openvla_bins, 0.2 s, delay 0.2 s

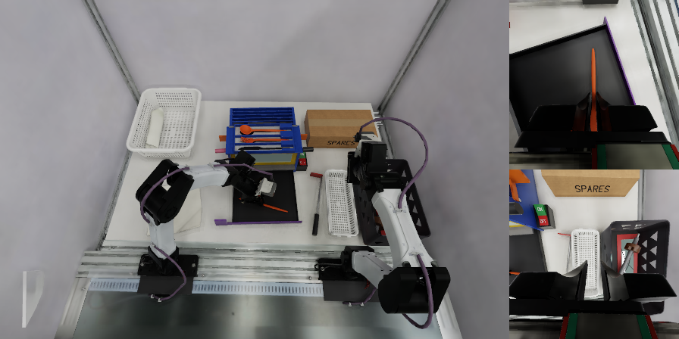R 342 14 899, 15 -23 96, 99 0 -15, 25. L 29 126 1008, 73 54 42, -30 80 -51, 7. Camera 960, 0 -51 -86

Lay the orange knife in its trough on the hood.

128 128 128 128 128 128 75 129 95 113 133 112 123 0
